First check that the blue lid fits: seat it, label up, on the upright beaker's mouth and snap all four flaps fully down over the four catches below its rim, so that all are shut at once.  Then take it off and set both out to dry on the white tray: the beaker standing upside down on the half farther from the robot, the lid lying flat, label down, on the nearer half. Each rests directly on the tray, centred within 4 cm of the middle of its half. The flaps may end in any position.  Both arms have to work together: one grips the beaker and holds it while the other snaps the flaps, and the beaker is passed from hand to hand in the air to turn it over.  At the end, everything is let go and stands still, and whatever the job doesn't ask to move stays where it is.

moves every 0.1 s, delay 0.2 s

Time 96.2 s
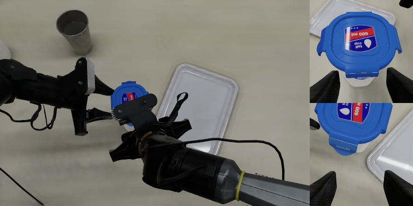C569 R495649294483588544590496544054 L474653311572569506512496401053

R510498509504475505500
R509497509504475505500
R508496509504476506500
R507496510504476507500
R505496511504477507500
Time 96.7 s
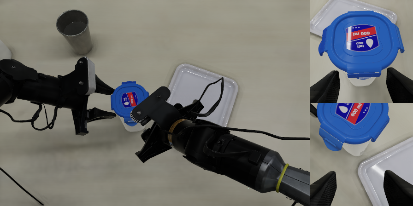C569 R501650299464586537568497574054 L474653312572569507512498401053

R504496512504477508500
R503495513504477508500
R503495514504476508500
R504497513504476508500
R501498513502476507500
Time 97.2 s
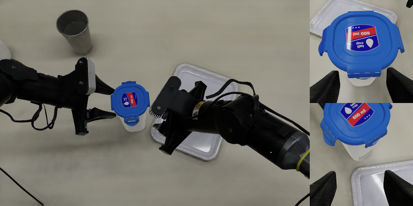C569 R504649303447581526543499590054 L474653312572569507512498401053

R498497514501476507500
R496496513500478507500
R496496511500481507500
R496496508500484506500
R496497505500489504500
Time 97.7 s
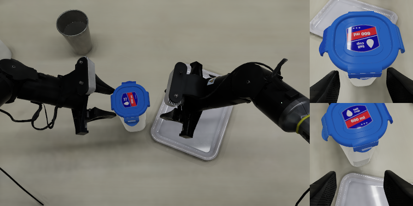C569 R505649310436576509514500599054 L474653312572569507512498401053

R496497505500491504500
R496497506499490504500
R497497507499489505500
R497496507499489505500
R497497504500492504500
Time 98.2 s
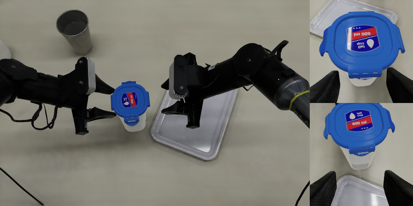C569 R504649313432573498496500600054 L474653312572569507512498401053

R497496501500496503500
R498497500
R498497500
R498497500
R498497500
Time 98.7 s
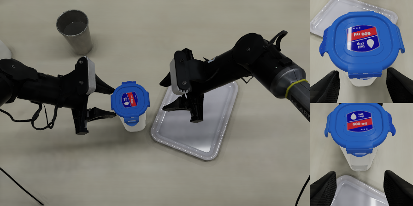C569 R504649314431573494491499600054 L474653312572569507512498401053

R498497500
R499498500
hold
hold
hold
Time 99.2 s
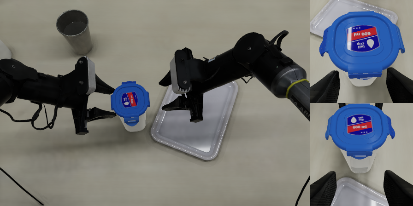C569 R503648314430571494491500600054 L474653312572569507512498401053

L500501500500500500495
L500501500500500500495
L500500499500500500490
L500500500500500500490
L500500500500500500490
L500500500500500500490
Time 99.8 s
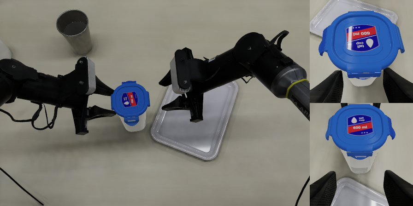C569 R503648314430571494491500600054 L474653312572569507512498401041

L500500500500500500490
L500500500500500500491
L500500500500500500492
L500500500500500500495
L500500500500500500495
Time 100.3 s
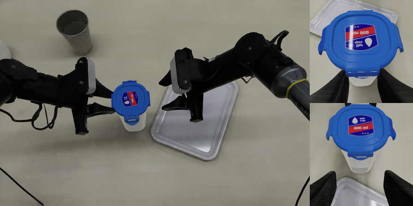C569 R503648314430571494491500600054 L474653312572569507512498401032

R492505499499500501500 L499500499499500506505
R485509498 L499500499498500511500
R484509498500500502500 L498501499498499513500
R484509499 L496501498498499513500
R486508499 L495501498499499511500
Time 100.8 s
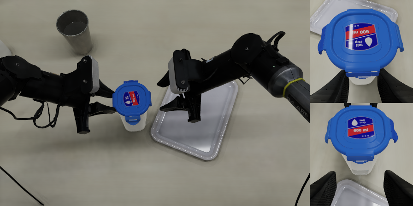C569 R500650313429570493491501600054 L474652312565575506512498401032

R488509498500501501500 L495501498499499510500
R489509498 L496501498499500509500
R490508498 L496501498499500508500
R492508498 L496501498499500507500
R494506498 L496501498498500512500
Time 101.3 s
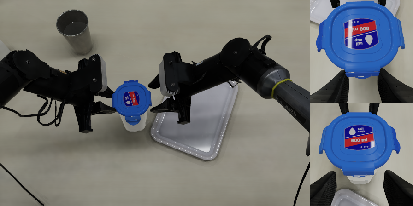C569 R496651313428569493491501600054 L474652312557582505512498401032

R497504498 L495500498498500517500
R498504498 L494500498497500521500
R498503498 L493500497496499522500
R498503499 L493501497496499523500
R498503499 L493500497496499523500
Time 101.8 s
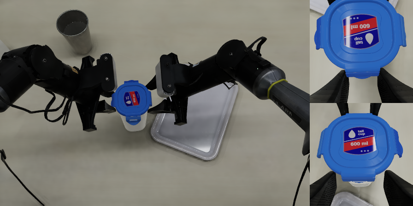C569 R495652313428569493492501600054 L473652312538592504511499401032

R498502499 L494501498497499516500
R499502499 L495501498497499509500
L496502498498499504500
L497501499
L497501499
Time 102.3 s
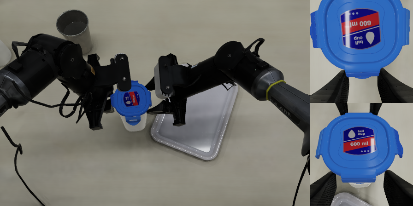C569 R495653313428569494492500600054 L472651311521598502512499401032

L497501499
L497501499
L498501499
hold
hold
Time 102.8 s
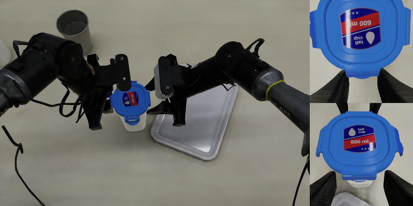C569 R495653313428569494492500600054 L472652311519598501512499401032

hold
R500500500500500501495 L500500500500500500522
R500500500500500501495 L500500500500500500522
R500500500500500500490 L500500500500500500513
R501500501500500500490
R501500501500500500490
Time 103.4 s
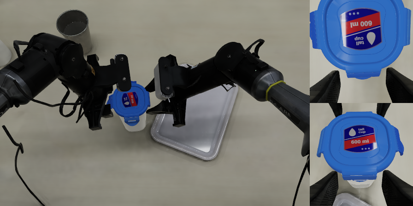C569 R495653313427569494492500600046 L472652311519598501512498401053

R501500501500500500490
R500500500500500500490
R500500500500500500491
R500500500500500500493
R500500500500500500495
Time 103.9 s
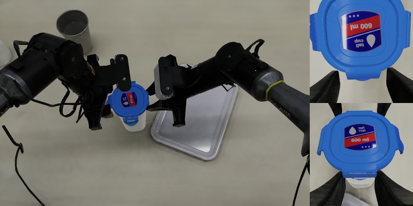C569 R495653313427569494492500600033 L472652311519598501512498401053

R500499500500500500495
R501499500501500492505 L493497499502500492500
R503499500502500485500 L486494498503500483500
R504498501503500479500 L486491496504497480500
R504499500504500477500 L491488498506493479500
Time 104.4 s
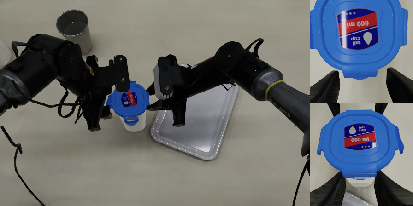C569 R495653313432573494492501600033 L469652310524597499512496401053

R505498500504500476500 L500488496507486485500
R506498500503500476500 L506489493506480489500
R506498500503500475500 L509489493506475492500
R506498500503500475500 L510489492505474493500
R504498500502500483500 L510489492505473493500
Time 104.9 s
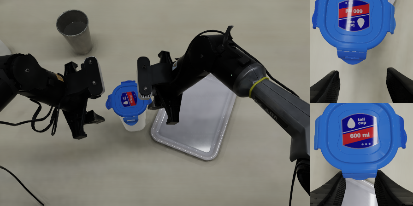C569 R496653313459591496491500600033 L467648306541591511529499404053

R503499500501501491500 L508490492505473494500
R502499500501500496500 L504493496504481496500
L504493497504483496500
L504493497504485496500
L504493497504484496500
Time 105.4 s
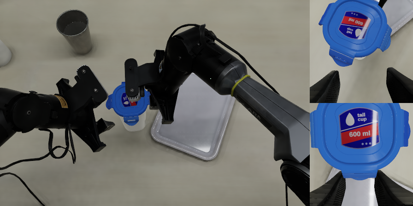C569 R497653313472596497491500600033 L471645301540587528558499419053

L502494500504488496500
L502494500504489496500
L503494499504489496500
L504493498504487496500
L504493498504487496500
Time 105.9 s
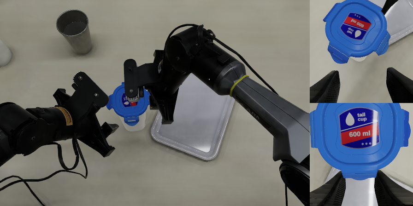C569 R497652313473596497491500600033 L473644299537586536571499430053

L503494500504491497500
L502495502503495497500
L501496502503498498500
L501496502503500498500
L501496502503500498500
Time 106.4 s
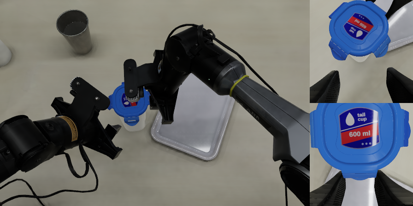C569 R497652313473596497491500600033 L473643298533585540578499437053

L501497502502500498500
L501497502
L501498501
hold
hold
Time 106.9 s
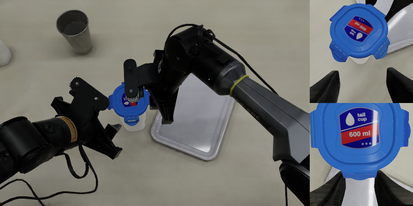C569 R497652313473596497491500600033 L473642298535584542578499437053

hold
hold
R500500501500500500540 L500500500500500500540
R500500501500500500540 L500500500500500500540
R500500500500500500540 L500500500500500500531
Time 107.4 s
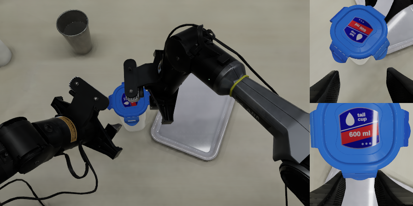C569 R497652313473596498491500600045 L473642298535584542578499437068

R501501500500501500535 L500500500500500500512
R501501500500500500522
R501501500500500500508
hold
hold
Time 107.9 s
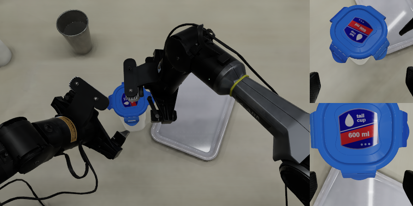C569 R497652313473596498491500600099 L473642298535584542578499437098

hold
R510497501499500508500
R520493502498500516500
R521485500499507518500
R515477499502514517500
R508476496503517513500 L509499512499500501500
R505477495503517510500 L517498524498499502500
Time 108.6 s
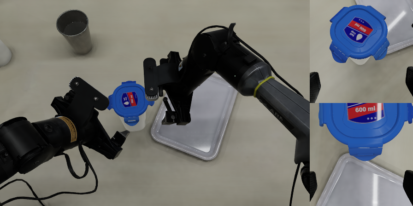C569 R505651312460592497496502600099 L473642298535584542578499437098

R504481496502517508500 L523497532497499502500
R502486499502512506500 L517498524
R502485498502513506500 L513505518497500502500
R503484497502513507500 L512510515497500502500
R504484496502514507500 L512511515497499502500
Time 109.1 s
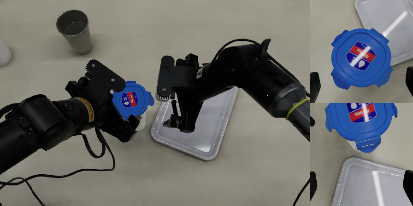C569 R507644308453588508516499599099 L481642308533585541578500437098

R502486498502511506500 L510508512
R502487499501511505500 L508507510
R501488499501510505500 L506507508
R501489499502509505500 L506507508
R501489499502507504500 L505508507
